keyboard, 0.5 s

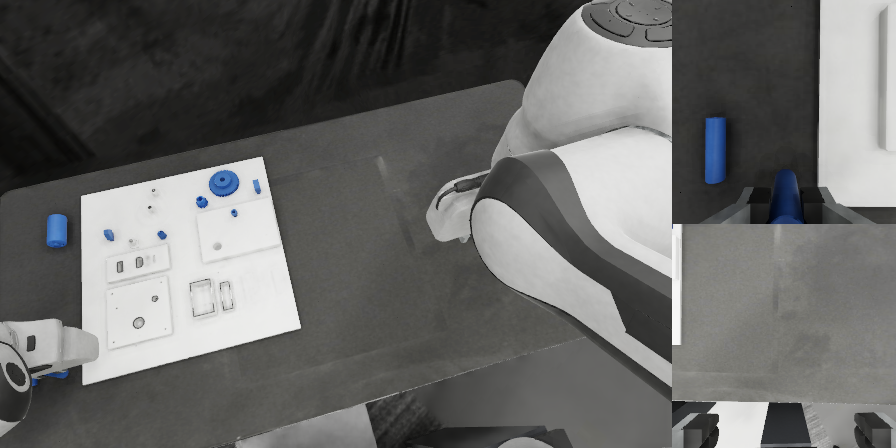R 199 474 228, 2 100 -3, 96 -1 29, 78. L -473 736 89, 1 100 -1, 96 0 27, 15. Camera 790, -1 90 43, 100 1 0

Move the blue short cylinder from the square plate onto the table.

L> x6
